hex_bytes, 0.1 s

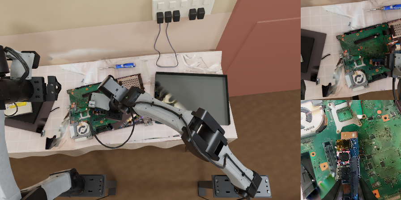R -199 829 270, -57 82 5, 7 0 100, 18. L -339 578 265, 2 88 47, 100 -2 -1, 98. Camera 889, -3 93 36, 100 3 0

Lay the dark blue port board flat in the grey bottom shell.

7688457967AC7EA87FFFF800800800800800800000
